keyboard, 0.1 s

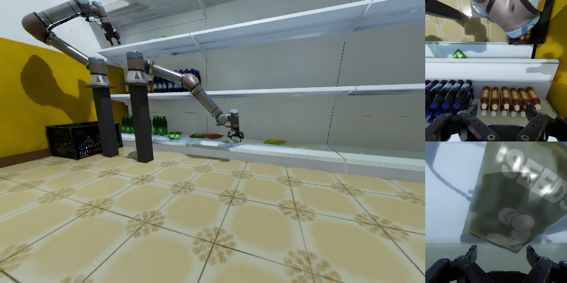R 226 342 1468, 15 91 38, -93 -1 38, 87. L -937 -572 1696, 15 88 44, -94 -1 35, 87. Camera -608, 0 23 97, 100 0 0

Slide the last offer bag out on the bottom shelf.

-
